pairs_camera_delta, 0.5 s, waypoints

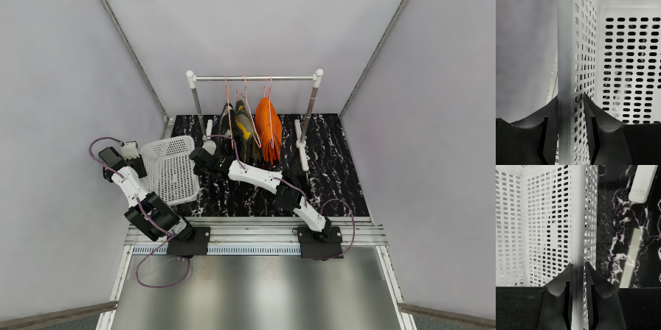R -243 16 891, -57 -17 81, 80 11 59, 12. L -496 33 902, -17 -15 97, 97 -20 14, 23. Camera 963, -2 -50 -86

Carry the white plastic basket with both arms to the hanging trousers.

R: position x=-5 y=-15 z=-24 rotation rx=+1.2 ry=-3.7 rz=+2.7 grip=-6 | L: position x=-3 y=-3 z=-5 rotation rx=-0.1 ry=-1.5 rz=+0.6 grip=-4
